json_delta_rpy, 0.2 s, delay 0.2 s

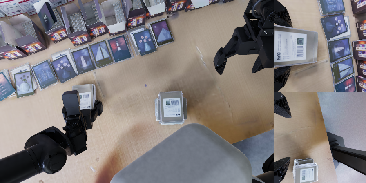R 257 -312 257, -43 12 -90, 27 96 0, 92. L 365 176 12, 55 -12 -83, -21 -98 0, 84. Camera 187 21 1020, 15 -5 -99, -32 -95 0

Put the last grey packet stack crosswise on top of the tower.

{"right": {"grip": 1.00}, "left": {"position": {"x": 0.1, "y": -0.1, "z": 18.0}, "grip": 0.71}}
